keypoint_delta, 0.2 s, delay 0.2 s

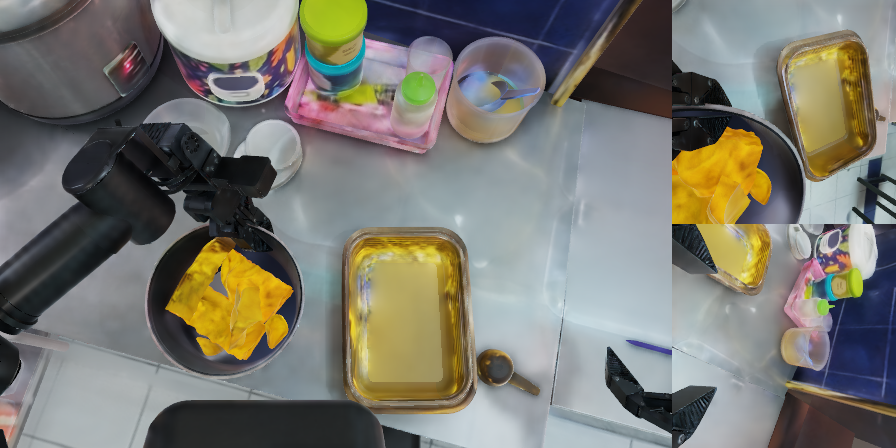R 408 812 91, -23 60 77, 96 0 29, 103. L -116 921 248, 42 86 -30, -34 -15 -93, 8. Camera 1115, 0 96 29, 100 0 0

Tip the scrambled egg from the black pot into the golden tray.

L500496501505501507499499492
